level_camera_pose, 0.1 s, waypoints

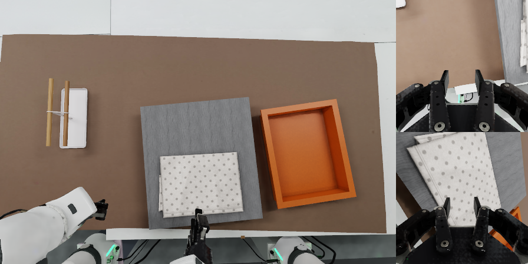R 3 698 -209, -3 83 55, 30 -52 80, 45. L -295 645 -151, 0 100 0, 99 0 -17, 44. Camera 884, 1 100 9, 100 -1 0
R501674198497583555530448580045 L426661212500600500599500483044

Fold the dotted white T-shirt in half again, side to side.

R491677205497590544551464578044 L426661212500600500599500484044
